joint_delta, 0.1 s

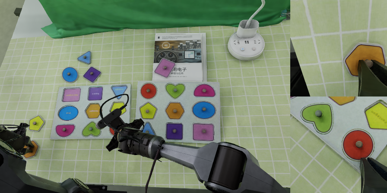R joints 71 128 -96 -21 40 41, 224 183 32, 34 31 -89, 67 -74 0, 4. L joints 57 98 -52 -2 46 -28, 158 537 17, -1 0 -100, 100 -7 -1, 12. Camera 1 -5 837, 41 13 -90, 6 -99 -12

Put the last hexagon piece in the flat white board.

R501509515494482508499 L499500494498509501492
